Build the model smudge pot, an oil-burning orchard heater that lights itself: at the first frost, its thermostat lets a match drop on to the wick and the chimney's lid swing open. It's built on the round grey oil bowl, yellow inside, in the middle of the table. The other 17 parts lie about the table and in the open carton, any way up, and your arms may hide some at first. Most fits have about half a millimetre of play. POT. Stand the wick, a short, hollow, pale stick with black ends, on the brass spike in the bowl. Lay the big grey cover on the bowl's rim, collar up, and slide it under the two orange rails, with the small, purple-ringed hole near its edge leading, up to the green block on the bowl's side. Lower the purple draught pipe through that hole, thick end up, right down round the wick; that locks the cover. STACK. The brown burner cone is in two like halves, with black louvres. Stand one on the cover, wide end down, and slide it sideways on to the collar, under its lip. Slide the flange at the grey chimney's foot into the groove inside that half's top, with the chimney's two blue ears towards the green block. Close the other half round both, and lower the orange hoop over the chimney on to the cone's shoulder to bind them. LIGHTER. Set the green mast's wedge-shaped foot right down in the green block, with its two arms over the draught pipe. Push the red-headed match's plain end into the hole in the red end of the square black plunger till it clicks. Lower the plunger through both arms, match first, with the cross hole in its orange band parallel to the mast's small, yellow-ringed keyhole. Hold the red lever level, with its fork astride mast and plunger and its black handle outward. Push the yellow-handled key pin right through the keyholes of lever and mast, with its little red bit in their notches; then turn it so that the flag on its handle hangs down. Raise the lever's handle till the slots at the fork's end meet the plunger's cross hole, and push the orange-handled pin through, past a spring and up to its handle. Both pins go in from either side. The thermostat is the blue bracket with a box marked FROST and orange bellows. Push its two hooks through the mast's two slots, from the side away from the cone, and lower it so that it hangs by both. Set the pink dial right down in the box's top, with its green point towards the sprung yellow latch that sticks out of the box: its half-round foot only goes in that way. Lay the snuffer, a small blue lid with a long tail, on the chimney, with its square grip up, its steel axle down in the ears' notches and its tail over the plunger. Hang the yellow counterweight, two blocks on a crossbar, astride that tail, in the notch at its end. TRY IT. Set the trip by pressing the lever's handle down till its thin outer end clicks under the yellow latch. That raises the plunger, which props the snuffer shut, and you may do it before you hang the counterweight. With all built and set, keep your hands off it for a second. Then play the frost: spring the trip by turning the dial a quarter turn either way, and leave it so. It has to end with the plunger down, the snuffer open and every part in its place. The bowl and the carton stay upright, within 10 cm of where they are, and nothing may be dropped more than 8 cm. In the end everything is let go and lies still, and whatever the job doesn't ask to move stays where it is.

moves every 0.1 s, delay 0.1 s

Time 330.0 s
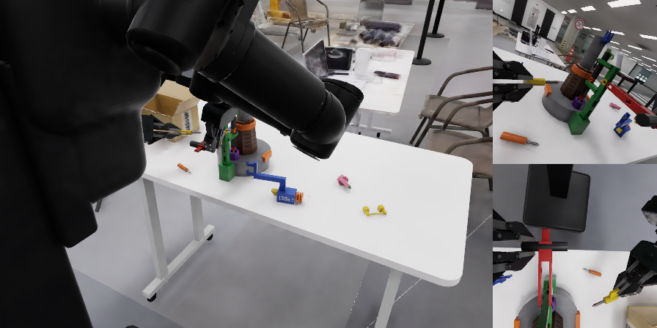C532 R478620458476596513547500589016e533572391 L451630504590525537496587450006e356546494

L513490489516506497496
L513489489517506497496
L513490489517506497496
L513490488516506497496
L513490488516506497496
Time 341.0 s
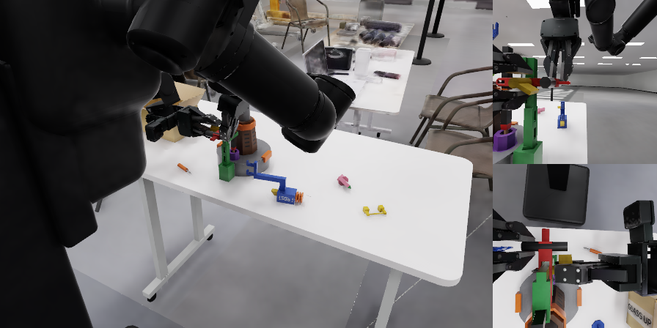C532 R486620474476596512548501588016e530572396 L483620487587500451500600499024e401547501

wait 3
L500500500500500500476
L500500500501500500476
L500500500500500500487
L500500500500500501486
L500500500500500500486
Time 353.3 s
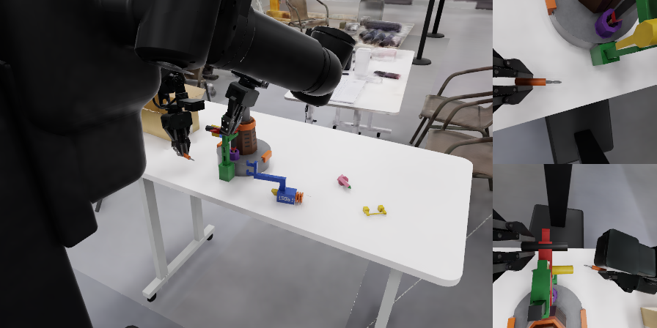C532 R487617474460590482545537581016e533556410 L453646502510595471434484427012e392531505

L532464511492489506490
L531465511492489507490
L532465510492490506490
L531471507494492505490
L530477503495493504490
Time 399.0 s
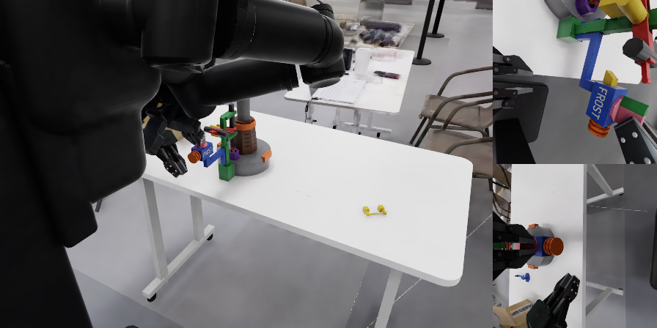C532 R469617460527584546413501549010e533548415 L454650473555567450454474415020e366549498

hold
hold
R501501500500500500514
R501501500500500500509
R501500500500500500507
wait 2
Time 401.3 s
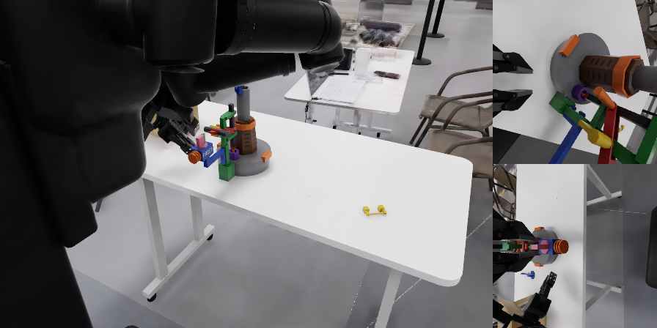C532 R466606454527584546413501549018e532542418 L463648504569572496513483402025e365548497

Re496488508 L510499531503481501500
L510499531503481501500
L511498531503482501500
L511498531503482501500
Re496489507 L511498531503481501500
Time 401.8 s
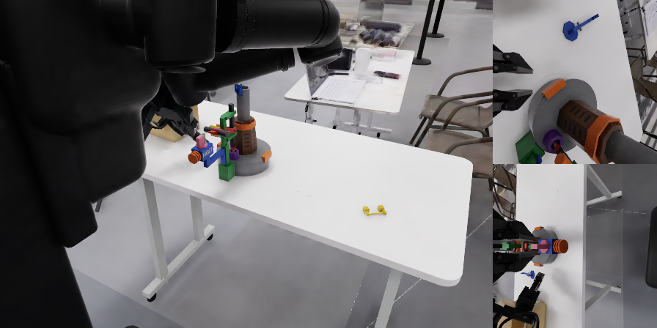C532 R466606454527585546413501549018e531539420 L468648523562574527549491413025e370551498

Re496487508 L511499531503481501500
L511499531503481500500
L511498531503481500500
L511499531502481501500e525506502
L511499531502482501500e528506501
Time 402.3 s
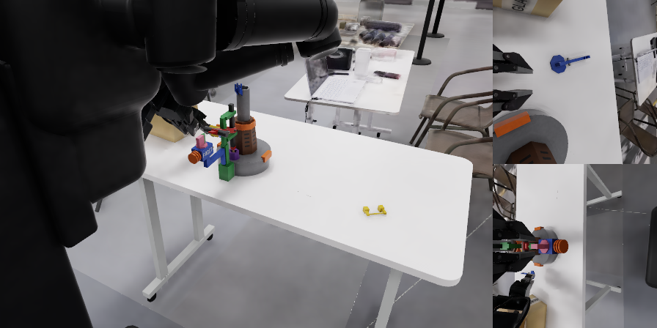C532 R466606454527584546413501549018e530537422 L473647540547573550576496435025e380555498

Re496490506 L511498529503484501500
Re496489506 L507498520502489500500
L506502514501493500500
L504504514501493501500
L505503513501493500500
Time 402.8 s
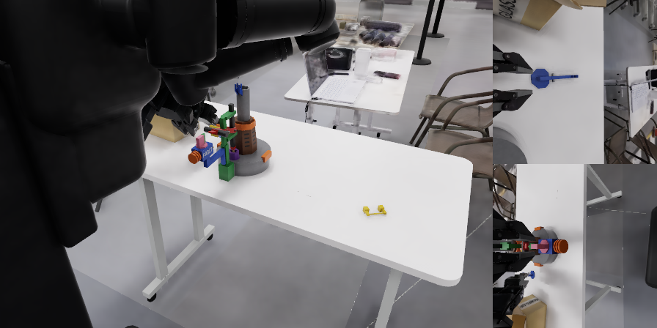C532 R466606454527584546413501549018e529535423 L476647549537571560586499449025e388557498

L505503510501495500500
L502504507501496500500
Re497492504 L502504505
Re497492504 L502505505
L502505505499498500500
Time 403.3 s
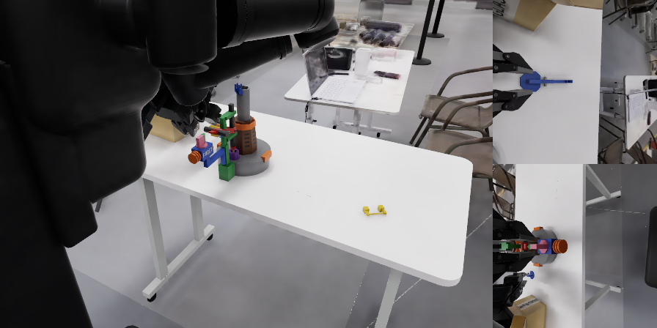C532 R466606454527584546413501549018e529534424 L477648554533570563588500453025e393559497

L502506504
L502505503
L501503501
hold
L500501498
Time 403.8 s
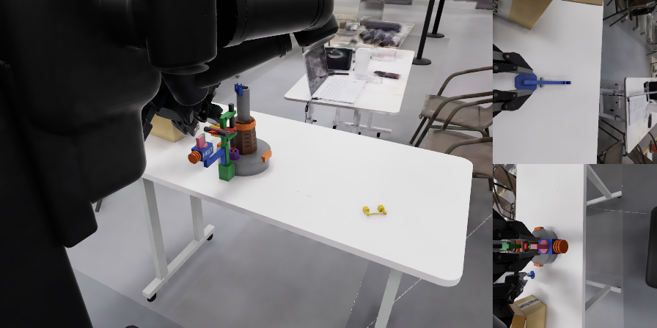C532 R466606454527584546413501549018e529533424 L478649555532571563589500455025e396560496

L500501498
hold
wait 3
L502505504
L504509508501500500500
L506513511
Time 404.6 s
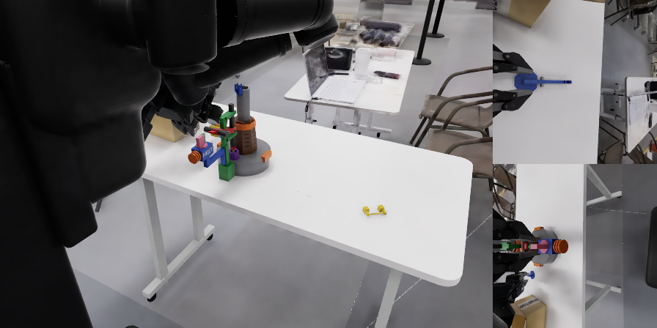C532 R466606454527584546413501549018e529533424 L479652557533570563589499455025e399562495

L507515512
L505514511
L504512509
L503509507
L502507505
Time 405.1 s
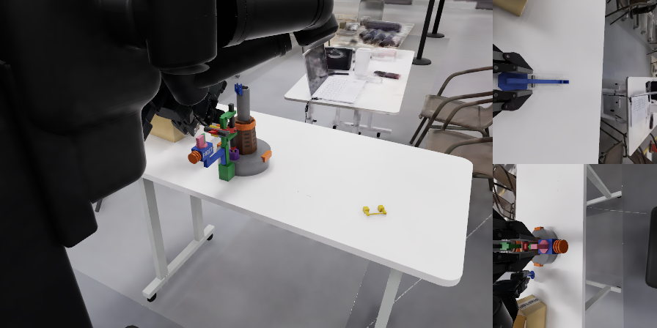C532 R466606454527584546413501549018e529533424 L482657562533570563589499455025e406565491

L501504503
L500502501
L500501500500500500475
L500501500500500500475
L500501500500500500485
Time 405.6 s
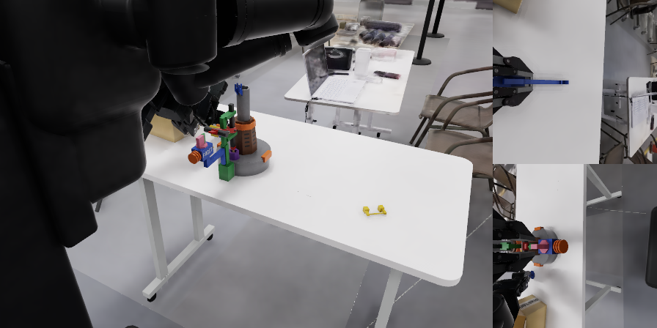C532 R466606454527584546413501549018e529533424 L482658563532570563589499455008e409566490

L500501500500500500493
L500501500500500500493
L500500500500500500493
L500497500
L500494499
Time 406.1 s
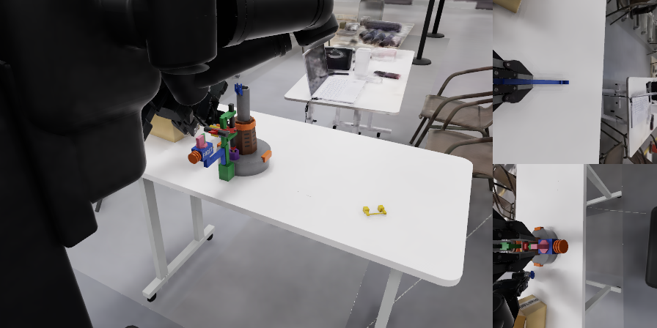C532 R466606454527584546413501549018e529533424 L482658562532571563589499455008e407565491

L500485501
L500477503
L501481504
L502490504
L501496502
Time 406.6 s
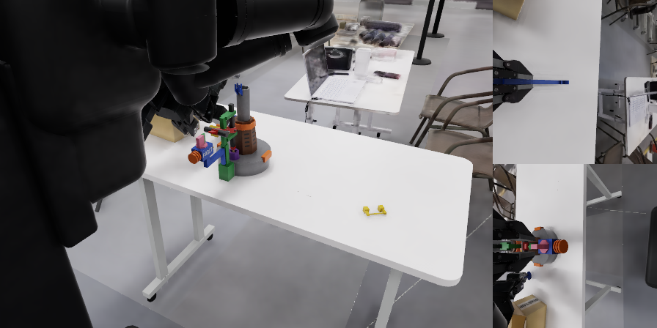C532 R466606454527584546413501549018e529533424 L482653562532571563589499455008e404562493

L501497502
L501497503
L501497503
L501497502
L501498501
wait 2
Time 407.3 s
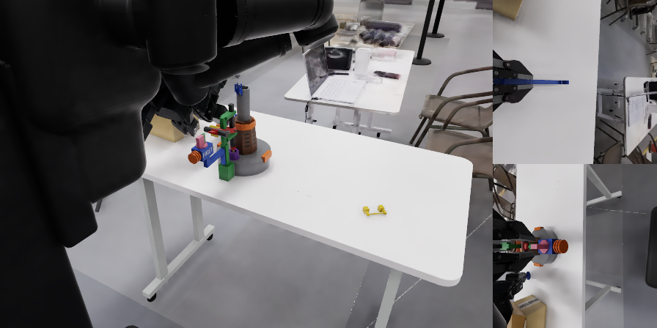C532 R466606454527584546413501549018e530532423 L482652562532570563589499455008e402561495

hold
R501492501497501503500 L503490495502503500493
R502484502495503505500 L506480491503507499493
R504468506492505509500 L509466484504512497493
R504460506489505512500 L510456480506515497493
R506452511490506513500e524475476 L512451477507516497493
R506453511489506512500e518478479 L512451477507516497493
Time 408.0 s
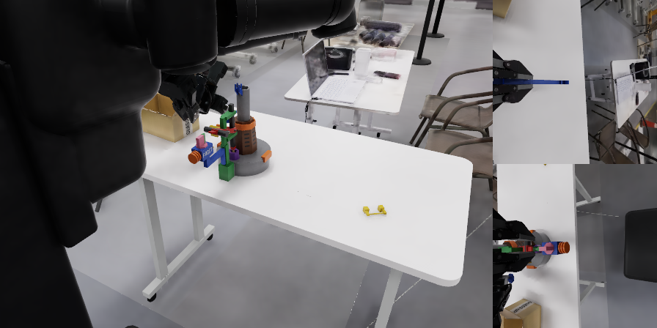C532 R466593453515595526416498555018e538527416 L487635554548563561578501437008e392553499

R507453513490507512500 L512452476506516497493
R506455512489507513500 L512451476506517497493
R509461509490508512500 L512451476507517497493
R511467508492510511500e510489485 L512451477507516497493
R514481504496511509500e511490481 L510458480506514498493
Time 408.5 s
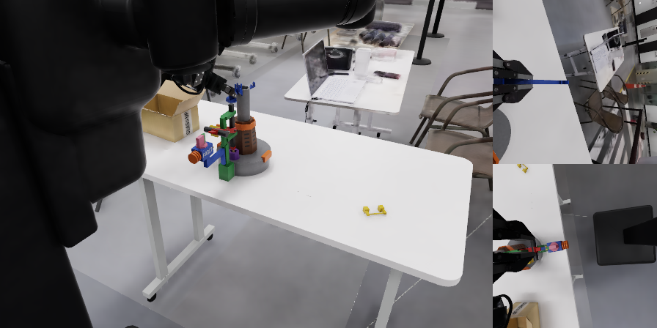C532 R469573456496600504425494565018e544521407 L494610541568554550556506418008e382542503

R517490504500511507500 L509463483505512498493
R516496499500511506500 L508468484504511498493
R516499498500511506500 L508468484504511498493
R517501498501511506500 L507467484505511498493
R518502498501512506500 L508467485505511498493
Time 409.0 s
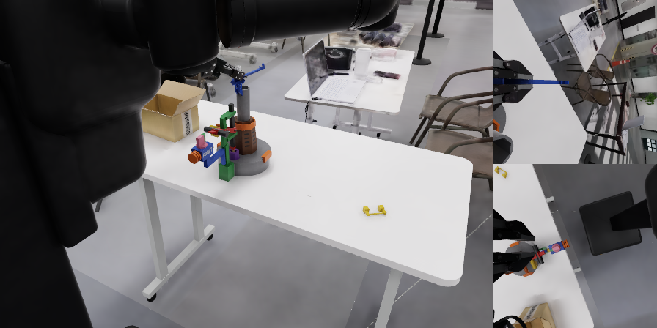C532 R478571457485599508441485580018e550521396 L499591532580547538537513408008e377532504

R517502497501512506500 L508467484504511498493e495481501
R517502497501512506500 L508467484505511498493e496481501
R517502497501512506500 L508467485505511498493
R518502498501513506500 L508469484505511498493
R519502497501514507500 L509468482505512498493
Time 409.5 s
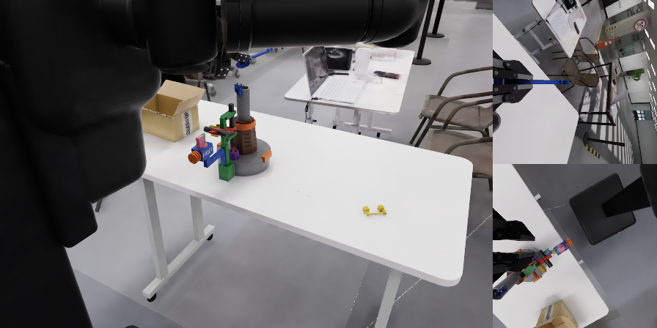C532 R485571456477596513460478589018e554524384 L503577524587542527520519404008e375526504

R517502497500511506500 L508473484504511498493
R520502497500513506500 L509483483506512498493
R523502497501516508500 L511493478507515498493
R526503496502518509500 L512506473506517497493
R526503496501518508500 L512516475506516497493
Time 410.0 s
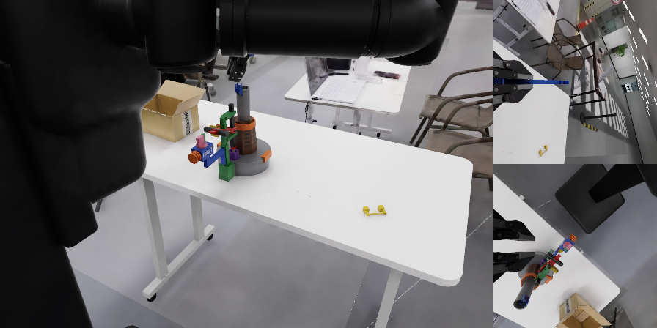C532 R495572455469592523487472595018e556526370 L509568513594535508497530405008e376524504

R526503496501517508500 L511525475506516499493
R526503496501517508500 L512524474506517499493
R527503496501518509500 L512523474506517498493
R526503496501518509500 L511523474506517498493
R528503496501518508500 L511524474505517498493
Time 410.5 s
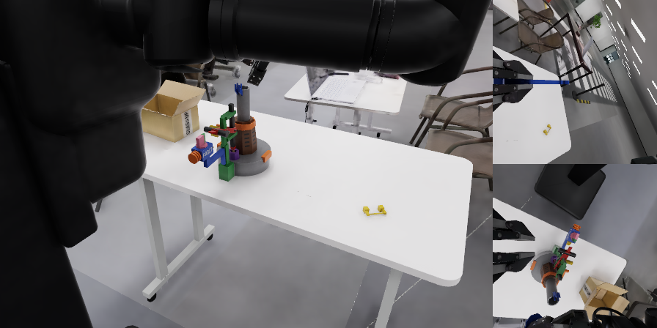C532 R507573453463586535520471593018e555526354 L515578500594531483470542414008e384530505

R528503496501518508500 L512523475506516498493
R528503496501518508500 L512524475506516498493
R528503496501518508500 L512523474506517498493
R528503496501518508500 L512523474506517498493
R528504496501518508500 L512522474506517498493
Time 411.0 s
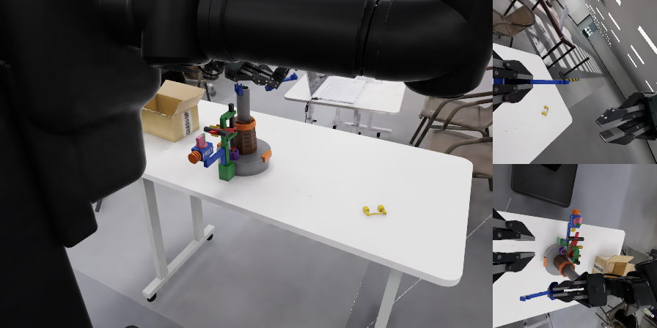C532 R519574452463579549552474581018e551525342 L521587487586530458449554433008e398537504

R526505496503516507500 L512521474506516498493
R524506495505513505500 L513521474507516498493
R519511494510509500500 L510517479505513498493
R515514494513506497500 L508513485503510499493
R510517491514503496500 L504509493502505500493
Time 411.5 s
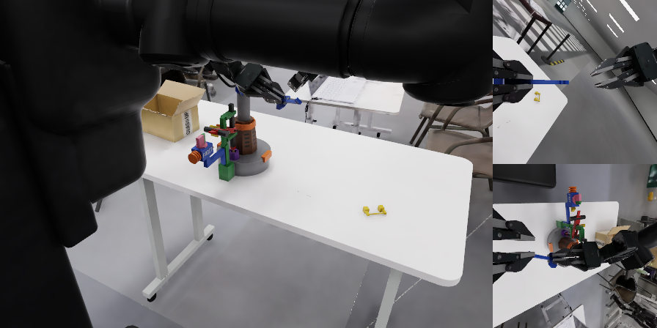C532 R529576451471568567568465565018e547522331 L526594475574531440437562454008e411544499

R509518491515503494500 L501509499
R509519490515503494500 L499509500
R508519491515502495500 L498509500
R507514493508502497500 L498508500
R504514498503502499500 L498508500
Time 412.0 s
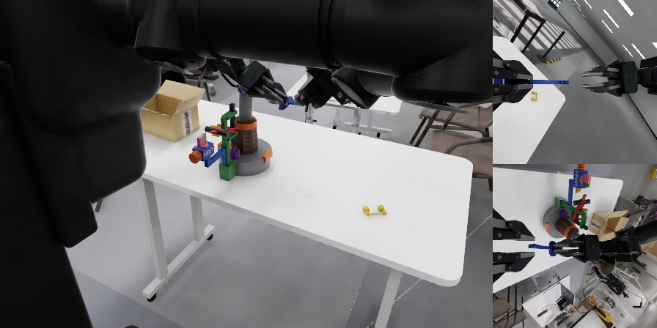C532 R533583449480551584565443550018e543521324 L526594474573531440437563455008e413545498

R503509504505501498500 L498509501
R501511504505500498500 L499508501
R501508502503500499500 L499508501
R500507503 L498509500
R500505505 L498509500
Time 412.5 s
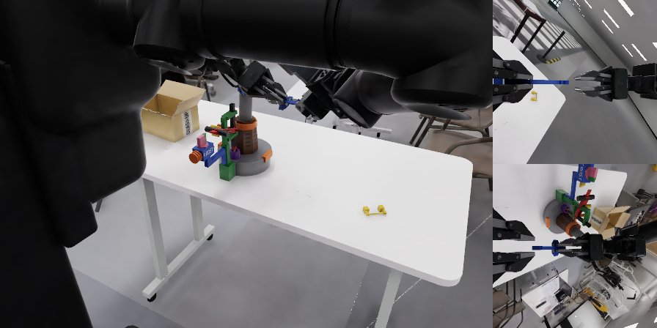C532 R533586451482545587564438545018e544524326 L527594474574531440437563455008e413545498

R500505506500500499500 L498508500
R500505506 L498508500
R500504503 L498509500
R501502500 L498508501
R502502499 L498508501
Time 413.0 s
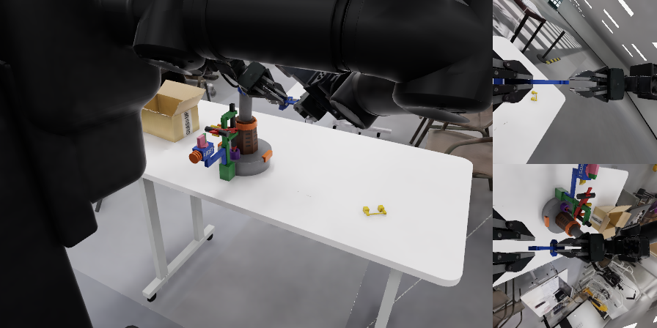C532 R533587453482545588564438545018e545525328 L526594474573531440437563455008e413545498

R501501499 L498508501
R501501499 L498508501
L498508501
L498508501
L498509501
L498508501
L498508500
L498509500
L498509501
L498508501
L498508500
L498509500
L498509500
L498508501
R499499505501501499500 L498508501
R497498510 L498509500
R494501514 L498509500
R494502516 L498508501
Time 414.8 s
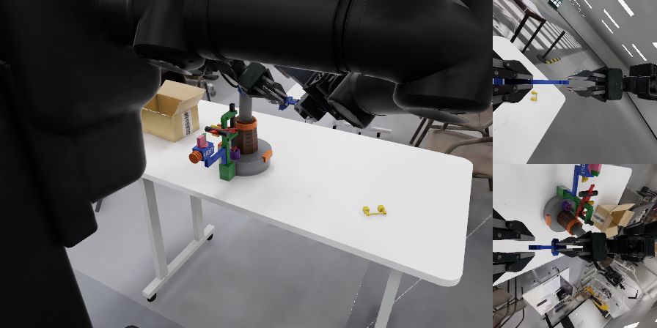C532 R533588456483545588563437544018e546526330 L527594474574531440437563455008e413545498

R497504514 L498508501
R498502509 L498509500
R499502507 L498509500
R498502508 L498508501
R498502508 L498508501
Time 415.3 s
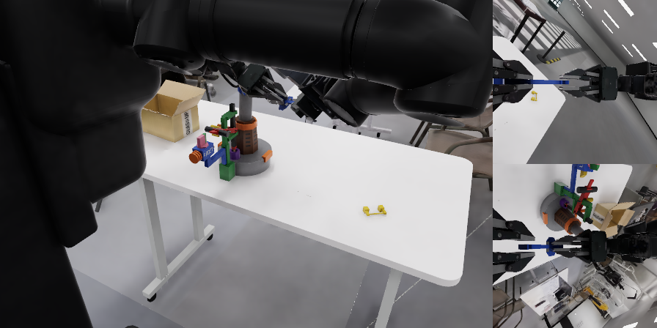C532 R532590460483545588563437544018e548529334 L527594474574531440437563455008e413545498

R498501507 L498509500
R499502507 L498509500
R498502507 L498508501
R499501506 L498508501
R499500504 L498509500
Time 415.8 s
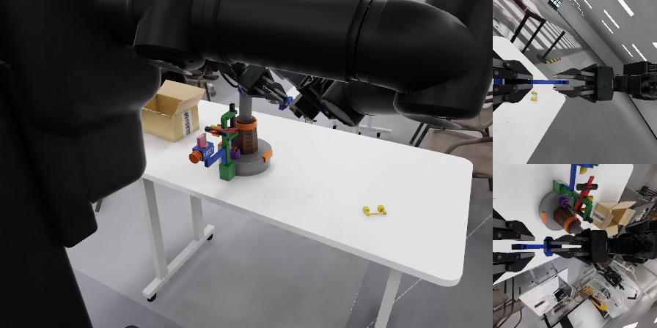C532 R531591463483545588563436544018e549530336 L527594474574531440437563455008e413545498

R499500503500501499482 L498509500
R499500502500500500482 L498508501
R497498502500499500490 L498508501
R497498502501500500493 L498508500
R497498502501500500493 L499508500
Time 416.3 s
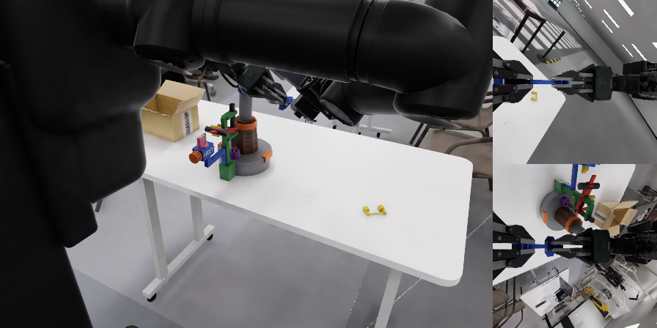C532 R532592463485545588563436544008e549531337 L526594474574531440437563455008e413545498

R498498502501499500493 L499508500
R498498501 L499508500
R498498501 L499508500
R498498501 L499508500
R498498501 L499508500
R498498501 L499508500
R498498501 L499508500
R498498501 L499508500
R499498500 L499508500
R499499500 L499509500
L499509500
L499509499
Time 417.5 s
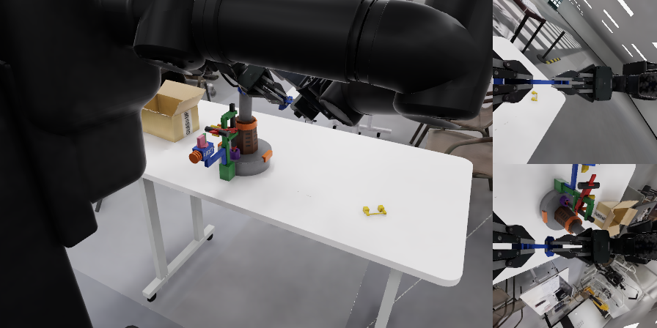C532 R532592463484545588563436544008e549531337 L526594475573531440437563455008e413545498

L499509499
L499509499
L499509499
L499509500500499502514
L499509500500499502510
L498509499500499502507
L498509499
L498509500
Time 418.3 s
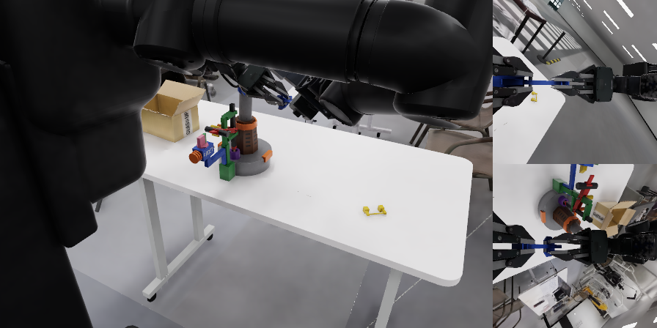C532 R531591463483544588563436544008e549531337 L527594475574531440437563454016e413545499

L498509500
L491506506
L485504510
R502501500 L483502512
R502502499 L490501507
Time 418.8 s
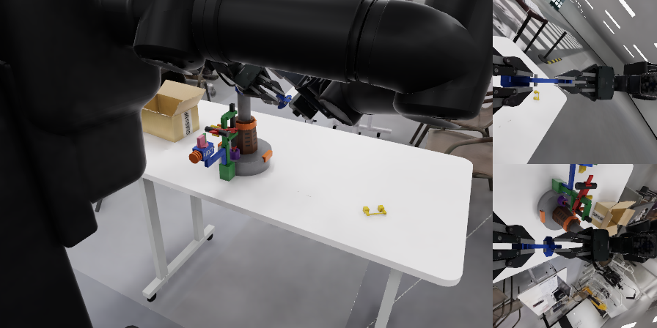C532 R531591463483544588563436544008e549531337 L523594477574532441437562454016e411544500

R503502499 L492500506
R502501499 L492499504
R502501500 L491499505
L492500504
L493500504
